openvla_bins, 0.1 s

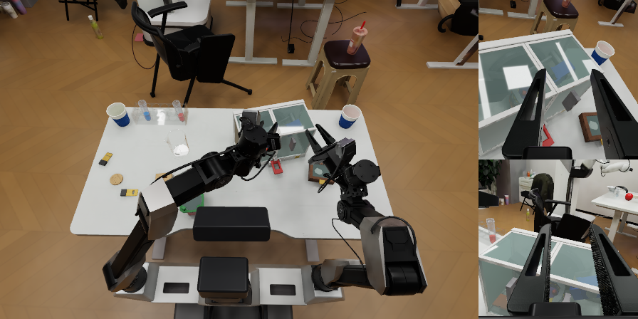R 213 -83 724, -49 -84 23, 87 -47 17, 31. L 85 -101 736, 42 -66 63, 89 14 -44, 36. Camera 896, 1 -51 -86

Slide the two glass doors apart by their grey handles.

129 135 147 114 132 128 84 129 142 145 127 113 121 97
